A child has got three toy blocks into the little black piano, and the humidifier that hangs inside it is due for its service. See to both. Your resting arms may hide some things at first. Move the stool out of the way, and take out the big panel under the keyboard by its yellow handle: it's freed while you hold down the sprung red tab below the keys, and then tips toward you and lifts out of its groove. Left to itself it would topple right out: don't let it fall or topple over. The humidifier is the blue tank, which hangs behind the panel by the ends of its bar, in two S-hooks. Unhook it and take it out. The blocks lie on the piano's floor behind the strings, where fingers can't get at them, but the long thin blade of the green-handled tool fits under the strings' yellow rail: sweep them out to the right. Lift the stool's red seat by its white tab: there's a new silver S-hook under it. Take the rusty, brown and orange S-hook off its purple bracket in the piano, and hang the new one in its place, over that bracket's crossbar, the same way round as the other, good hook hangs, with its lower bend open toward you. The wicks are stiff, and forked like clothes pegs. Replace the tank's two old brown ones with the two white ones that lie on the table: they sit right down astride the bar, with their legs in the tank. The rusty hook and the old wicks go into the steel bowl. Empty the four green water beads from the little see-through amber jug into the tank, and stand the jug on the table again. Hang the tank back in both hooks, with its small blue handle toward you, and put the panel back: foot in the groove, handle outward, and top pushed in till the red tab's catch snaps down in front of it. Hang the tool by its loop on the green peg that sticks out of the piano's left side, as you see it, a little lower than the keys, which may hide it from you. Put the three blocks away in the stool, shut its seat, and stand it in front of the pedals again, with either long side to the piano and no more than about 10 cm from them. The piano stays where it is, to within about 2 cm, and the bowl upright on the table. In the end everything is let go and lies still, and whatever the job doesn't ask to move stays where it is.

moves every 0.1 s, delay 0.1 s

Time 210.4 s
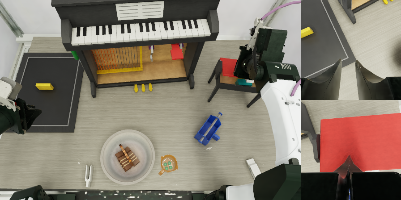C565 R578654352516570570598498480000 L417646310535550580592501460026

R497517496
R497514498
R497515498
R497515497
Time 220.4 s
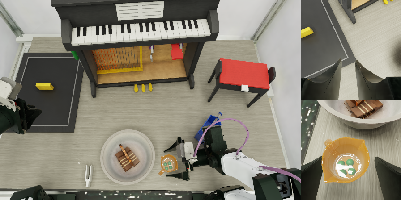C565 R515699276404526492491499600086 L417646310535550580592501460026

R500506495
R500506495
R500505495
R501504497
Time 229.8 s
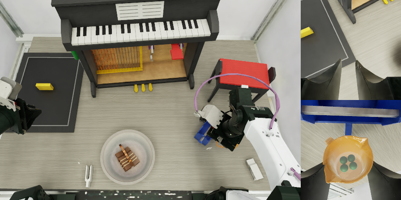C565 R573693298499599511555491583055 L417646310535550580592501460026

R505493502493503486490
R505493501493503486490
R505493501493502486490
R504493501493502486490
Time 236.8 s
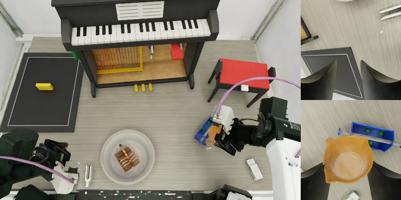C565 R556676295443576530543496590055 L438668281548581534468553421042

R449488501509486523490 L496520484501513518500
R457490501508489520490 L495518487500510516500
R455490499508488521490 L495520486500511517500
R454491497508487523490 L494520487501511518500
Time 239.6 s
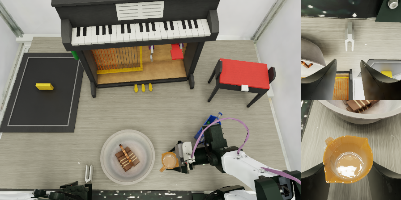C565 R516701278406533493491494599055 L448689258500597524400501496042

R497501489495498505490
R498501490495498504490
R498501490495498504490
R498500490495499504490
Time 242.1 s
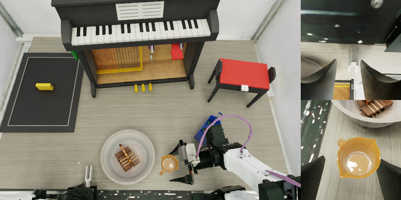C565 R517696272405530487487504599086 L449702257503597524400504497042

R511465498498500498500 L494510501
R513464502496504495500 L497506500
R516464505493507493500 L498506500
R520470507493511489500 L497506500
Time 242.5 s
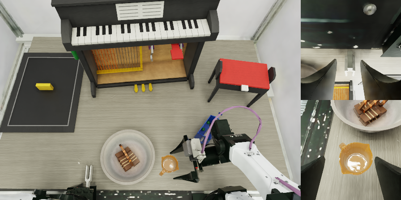C565 R520686273406531488489506599086 L448704257500597524400501497042

R523475508492514486500 L497505500
R525483506492517483468 L497505500
R527487505492519482468 L499503500
R529492505492520481476
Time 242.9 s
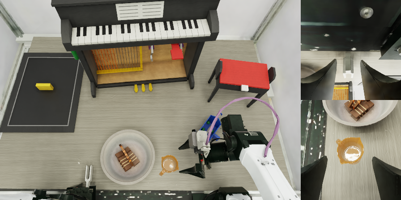C565 R525679277409541499503510599067 L447705258500597524400501497042

R531496505492521480500
R532499505492521480500 L500500499500501500460
R534501505492522480500 L499500499500501500460
R536502507493522480500 L499500500500500500470
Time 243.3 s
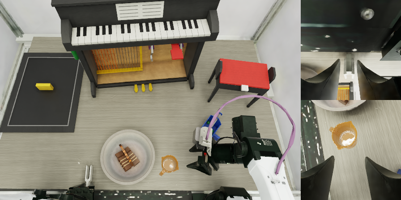C565 R533679278418556512523514596054 L448705258501597524400501498019

R538503509494523479500 L499500500500500500494
R539503510496523479500 L499500500500500500493
R540502511497523479500 L499500500500500500493
R541502512498523479500
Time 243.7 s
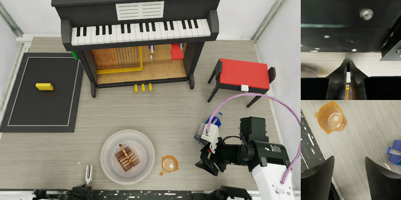C565 R542681279432570522544515588054 L448705258501597524400501498008

R542502513499523479500
R543502512499523478500 L489489501500499505493
R545501512499523478500 L479478503501499510493
R547501512499523478500 L481466502501499509493
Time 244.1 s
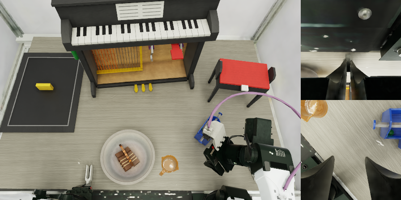C565 R551684280450582528562511578054 L446705258499597524400500498008

R548500512500523478500 L490456501501499505493
R550500511500523478500 L506453499500499498493
R551500511500522478500 L515453498499500494493
R553500511499523478500 L511467499499500496493
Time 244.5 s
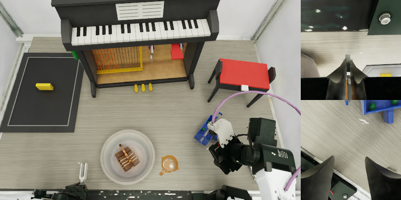C565 R562686281471590532577502564054 L445694258498597524400498498008

R555500511499522477500 L506479499
R557500510499522477500 L500490500
R559500510500522477500 L500492500
R547498509501517481500 L502492500
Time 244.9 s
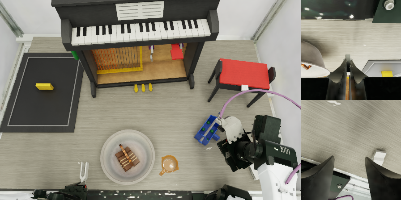C565 R575689282493595529587491549054 L447689258500597524400501498008

R544496508502514482500 L503492500
R540497507502512484500 L504493499
R540498505501512485500 L503495499
R537498505501511486500
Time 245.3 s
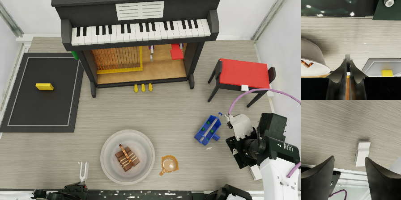C565 R585690283509596528591481538054 L447688258501597524400501498008

R531500502499509489500
R526501500499508491500
R522502498498508493500
R520502497498507494500
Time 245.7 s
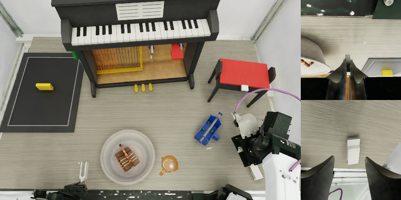C565 R591691283516596525592477531054 L447687258500597524400501498008

R518502497498506494500
R518502496498506495500
R517502496498506495500
R515501497499505495500
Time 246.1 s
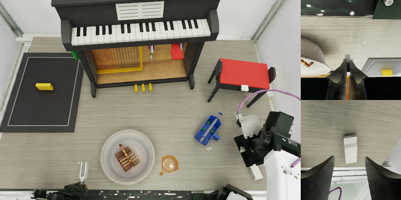C565 R593692282518596521593477528054 L447687258500597524400500498008

R513500499500503495500
R511498500500502495500
R511498500500502495500
R510498499500502495500
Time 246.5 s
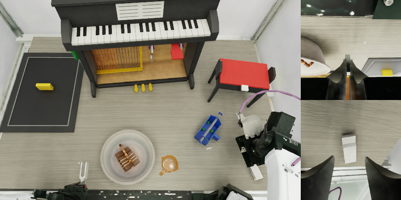C565 R594693282518596520594477527054 L447687258500597524400500498008

R510498500500502495500
R509498500501502496500
R506498500501501497500
R504499499
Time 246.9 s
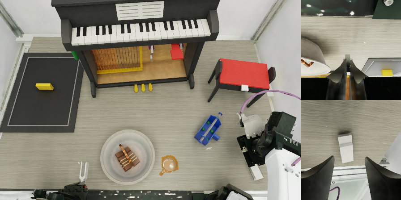C565 R596693282521596520593474525054 L447687258500597524400500498008

hold
hold
hold
hold
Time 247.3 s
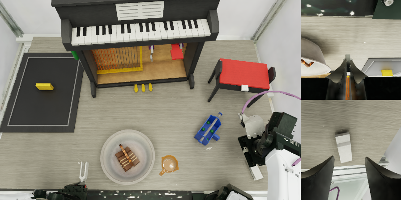C565 R597693281522595520593473524054 L447687258500597524400500498008

hold
hold
hold
hold
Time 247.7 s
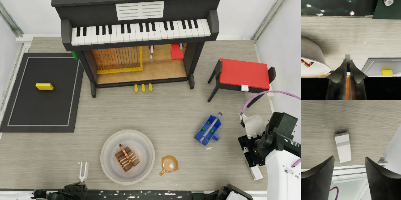C565 R597692281523595520593472525054 L447687258500597524400500498008

R499505500497500502500 L506498498497495495493
R500509500494500503500 L512495496494490491493
R500516500489500506500 L520487498492486485493
R501521500485500508500 L526479501492482481493
R502520502485500508500 L529475504492480479493
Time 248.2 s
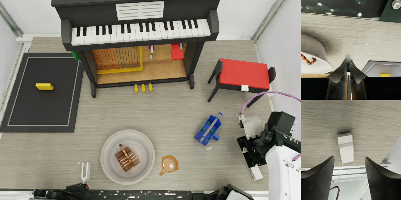C565 R596696280519597513594478527054 L451685257505598520401507491008

R504516505488500506500 L531473504492480478493
R505511508491500505500 L532474505491480478493
R505510507492500504500 L533474506491480478493
R504510506491500504500 L535474506491479477493
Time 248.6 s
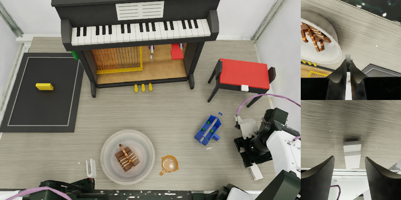C565 R596703279510599498595491529054 L459678259520597516407524471008

R503511505491500505500 L537474507491479477493
R503509505492500504500 L540476507491480477493
R503507505494500503500 L542477508491480477493
R503502505496500502500 L544476510492479476493
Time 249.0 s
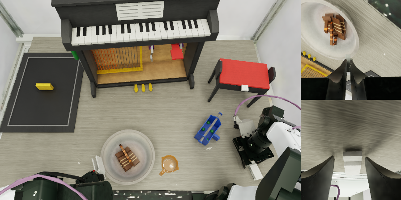C565 R596707279505599489596498529054 L468670261536592515421538453008

R503499505 L546475512492478475493
R503497504 L548474514493478474493
R502497503 L549474516494477474493
R501497502 L551474516494478473493
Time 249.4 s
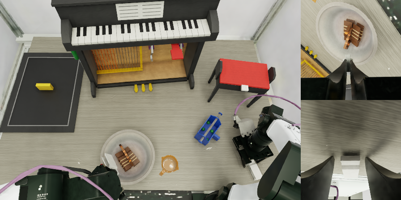C565 R596708280505599488596499529054 L479665265549586517439548437008

R501497503 L553473517493478472493
R501497502 L555473518493477471493
L557473519493477471493
R498499497 L558473519493477470493
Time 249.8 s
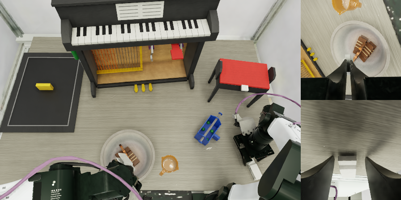C565 R597708281505599488596499529054 L492662267560577521461552424008

R498500496 L558473520494477470493
R499500498499500500460 L557472521494477470493
R499500499500500500460 L557471522494477469493
R500500499500500500460 L556471523493477469493
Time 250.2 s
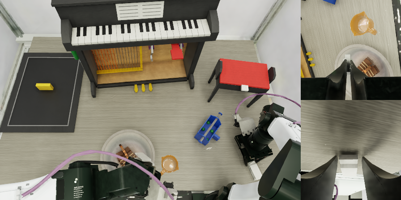C565 R597707281504599487596500529035 L506660271569567528485551415008

R500500500500500500474 L554471524493477469493
R500500500500500500473 L552471526493477469493
R500500500500500500473 L550471528494477469493
L547472530494477469493
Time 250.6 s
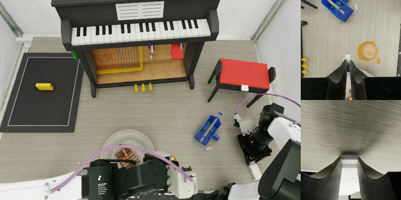C565 R597707281504599487596500529028 L520659275575556537510545411008

L545473531494477468493
R500492500 L543473533493476468493
R500483500 L541473534493476468493
R500468500 L538474536493477469493
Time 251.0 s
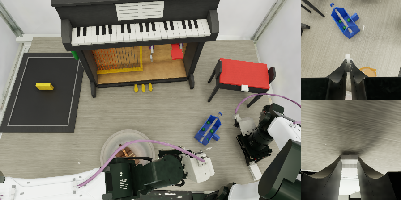C565 R597707280504599486596500529028 L531659281576544547534535413008

R500456501 L535475537494477470493
R500460500 L525476531496481474493
R498473497 L524478532496481475493
R496488494 L524479533495480474493
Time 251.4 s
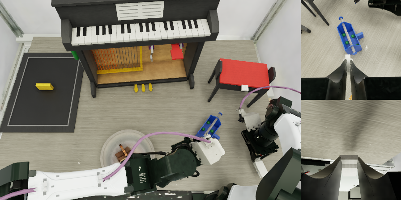C565 R598697282505599488596499529028 L541659289574535557553522418008

R496495494 L528481538495479473493
R498496498 L529485540494478473493
R500497500 L525492536495480477493
R500497501 L521493531496483481493
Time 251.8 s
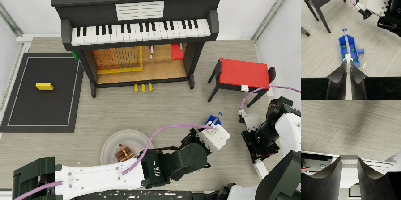C565 R597696280503599485596501529028 L549660297569528567568508427008

R501497501 L515492525498487484493
R501497501 L510493519499490488493
R500499501 L506493515500493491493
L505493512501494492493
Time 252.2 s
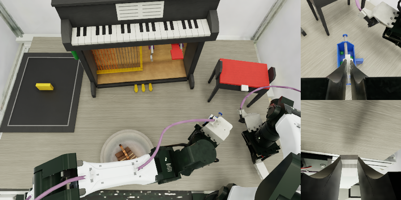C565 R597695280504599486596500529028 L554664301564526572574501433008

L504493511501495493493
L504494511502496494493
L504493511502496494493
L504493511502496494493
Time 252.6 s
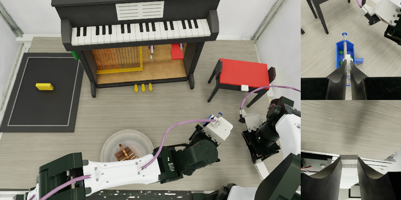C565 R597695280504599486596500529028 L555667302564527572575501434008

L504492510502496494493
L503490510502497494493
L502487510502496493493
L502485510502496493493
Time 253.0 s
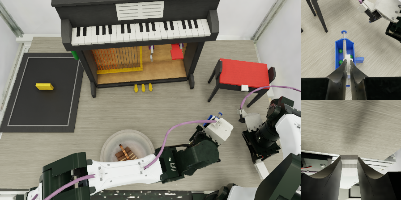C565 R597695280504599486596500529028 L556670302563528572575502434008

L502485510502496493493
L502485510502496493493
L501486510502496493493
L501487509502497494493
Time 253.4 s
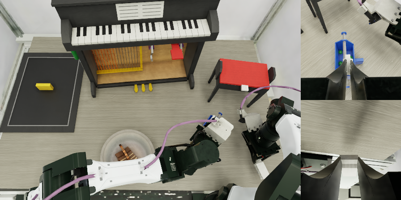C565 R597695280504599486596500529028 L556669302563527572575501434008

L501490507502497495493
L501493503501499497493
L501497500
hold
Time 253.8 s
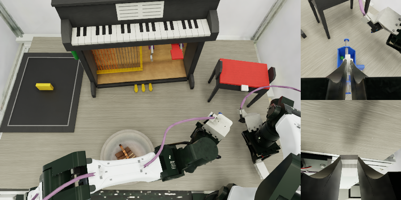C565 R597695280504599487596500529028 L556666305562523575577499436008

L500501499
L500502498
L500502499
L500502499
L500502499
L500502499
L500502499
L500502499
L500502499
L500505500
L500508502500499501493
L500511504
L500514505499498501493
L500510505
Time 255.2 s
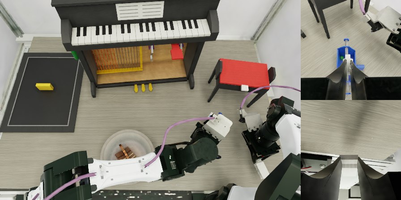C565 R597695281504599487596500529028 L556667305562523575577499436008

L500504505
L500499504
L500497503
L500497503
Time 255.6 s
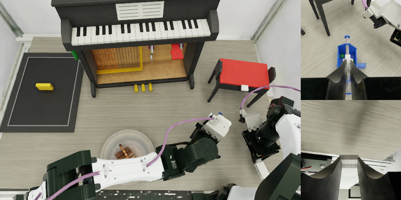C565 R597695281504599487596500529028 L556670305562525575577499437008

L500497503
L500501503501499500493
L501506503
L501511502500499501493
L501515502
L500517502
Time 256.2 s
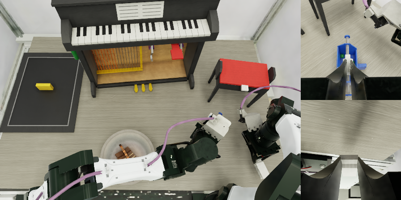C565 R597695281504599487596500529028 L557672306561525575578499437008

L500517502
L500517501
L499518500
L498519499
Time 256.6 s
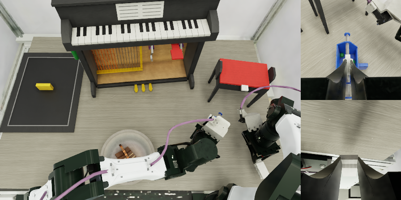C565 R597695281504599487596500529028 L557676307561525575578499437008

L496517498
L495518498
L495519497
L495522497500500503493
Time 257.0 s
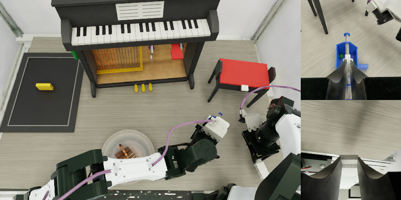C565 R597695281504599487596500529028 L558677307561523576578498438008

L494525497499500504493
L494523497499501504493
L493519497499501504493
L494515497500501503493
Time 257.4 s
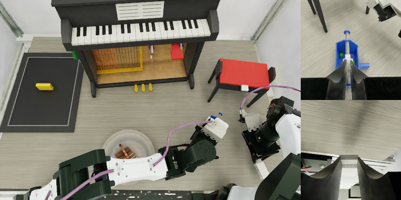C565 R597695281504599487596500529028 L558679307561523576578498438008

L494514497500501503493
L494514497500501503493
L494515497499501504493
L495513497499501504493
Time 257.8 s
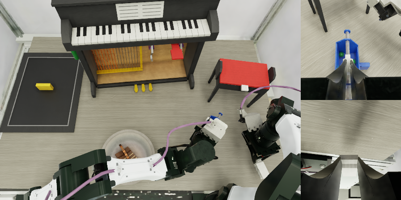C565 R597695281504599487596500529028 L558681307561523576578498438008

L497507498
L498505498
L499504499
hold
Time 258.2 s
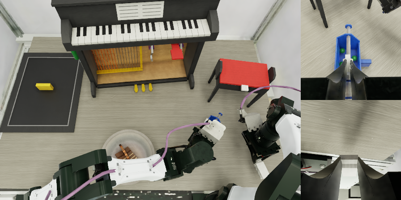C565 R597695281504599487596500529028 L557683306561525575578499437008

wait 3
L499501499500500501514
L499501500500500501511
L499501500500500501510
hold
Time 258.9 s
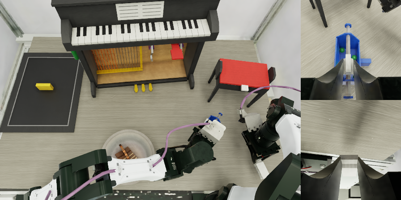C565 R597695280504599487596500529028 L557683306561525575578500437019

hold
hold
L495495492500501502500
L490492484500503505500
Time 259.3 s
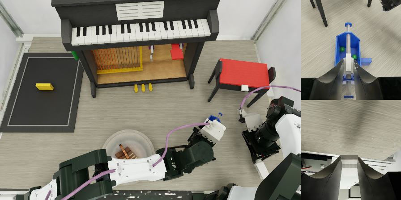C565 R597695280504599487596500529028 L556684306561526575578500437019

L481484477499507507500
L472477473499511510500
R494497501502498504490 L464476479498512511522
R487494503505495509490 L461475487498513510522
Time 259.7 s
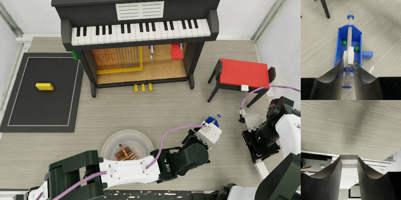C565 R597695280504599487596500529028 L550684302562532572574505433021

R480492504506493513490 L459477494498512508516
R482492503506494511490 L471481497499509505500
R484486507509494510490 L470482501499508505500
R485481511513495510490 L469483500498509505500
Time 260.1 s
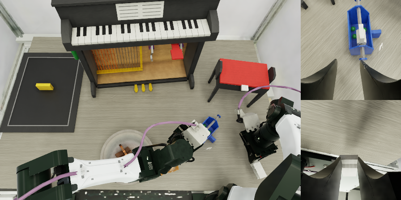C565 R593695281496599489594507533028 L538681300564541564567511426040

R484478514515494510490 L460484499498510507500
R487478514514495509490 L466480501498508504500
R488476516516495508490 L467478501499508504500
R488475517517495509490 L467482500498508505500
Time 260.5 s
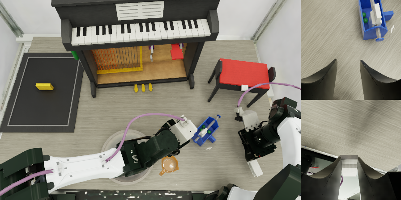C565 R589692282489599497592512538028 L526680302565549559561514422040

R487472519518495510490 L459489500498509508500
R489474518516496508490 L465489500498507506500
R488474518517496509490 L465489500498508506500
R487474517517495509490 L464490499498509507500
